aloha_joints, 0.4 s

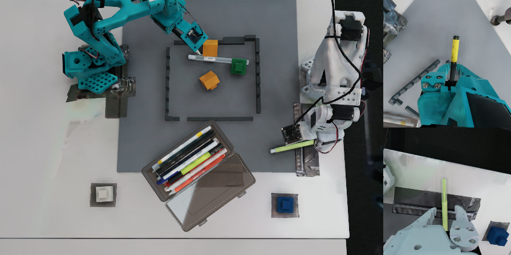R joints -87 -38 57 65 18, -140 -230 43, -12 1 -99, -96 -26 12, 26. L joints -24 -12 27 74 -156, 79 89 55, -2 2 -100, 79 -61 -3, 10. Camera -255 -14 863, 15 5 -99, 6 -100 -4
[-0.411, -0.203, 0.479, 1.298, -2.722, 0.09, -1.511, -0.670, 0.995, 1.130, 0.313, 0.22]

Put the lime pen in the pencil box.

[-0.411, -0.203, 0.477, 1.298, -2.722, 0.00, -1.518, -0.662, 1.004, 1.127, 0.317, 0.22]
